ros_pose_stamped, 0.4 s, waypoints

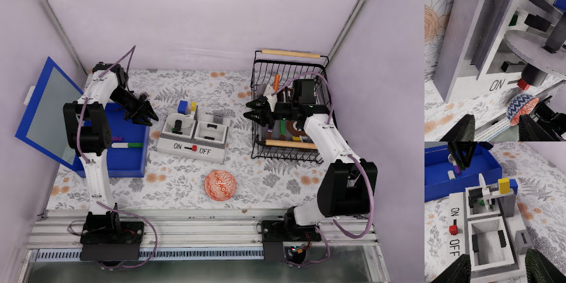R 349 -151 248, 33 85 -42, 93 -37 -1, 37. L 388 196 129, -18 -65 -73, 26 -75 61, 32. Camera -165 8 937, 50 -4 -87, -2 -100 4
right_pose: {position: {x: 0.3495, y: -0.1513, z: 0.2484}, orientation: {x: -0.698, y: -0.470, z: -0.444, w: 0.307}}
right_gripper: {position: 0.0371}
left_pose: {position: {x: 0.3884, y: 0.1961, z: 0.1287}, orientation: {x: 0.927, y: 0.090, z: -0.131, w: 0.340}}
left_gripper: {position: 0.0322}

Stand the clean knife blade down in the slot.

right_pose: {position: {x: 0.3493, y: -0.1514, z: 0.2484}, orientation: {x: -0.699, y: -0.469, z: -0.444, w: 0.307}}
right_gripper: {position: 0.0379}
left_pose: {position: {x: 0.3691, y: 0.2136, z: 0.1531}, orientation: {x: 0.949, y: -0.093, z: -0.039, w: 0.299}}
left_gripper: {position: 0.0316}
